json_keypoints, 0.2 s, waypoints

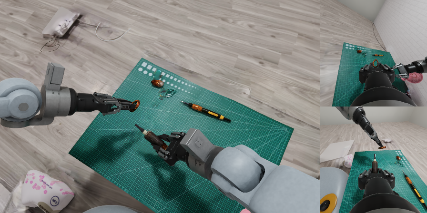R 466 83 99, 13 67 -73, 98 -19 0, 29. L 528 190 148, 53 -62 -58, -32 -78 54, 25. Camera 306 -11 762, 37 18 -91, 41 -91 -1
{"right": {"points": [449.8, 2.5, 186.4, 441.6, 88.1, 99.2, 489.7, 78.7, 99.2]}, "left": {"points": [465.1, 264.5, 217.5, 521.0, 172.8, 159.6, 535.2, 207.5, 135.4]}}

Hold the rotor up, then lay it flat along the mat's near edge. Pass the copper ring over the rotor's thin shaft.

{"right": {"points": [459.4, 2.8, 177.5, 458.6, 93.0, 97.8, 478.5, 90.9, 97.7]}, "left": {"points": [445.5, 287.1, 211.9, 504.6, 195.6, 160.7, 511.1, 209.3, 147.6]}}
